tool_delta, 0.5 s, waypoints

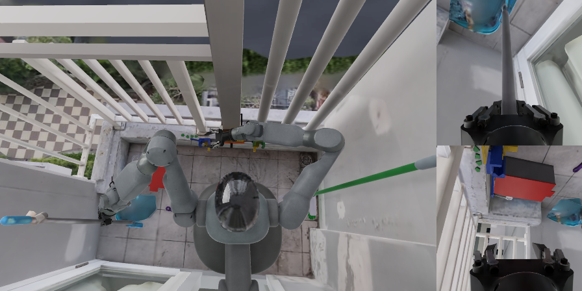R -160 1315 394, -87 50 -1, 5 8 -100, 61. L -659 1245 -37, -58 74 -35, 46 -5 -89, 23. Camera 1834, -6 96 27, 100 7 0

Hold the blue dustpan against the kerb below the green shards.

R369523573511452515501 L586409416499506498477
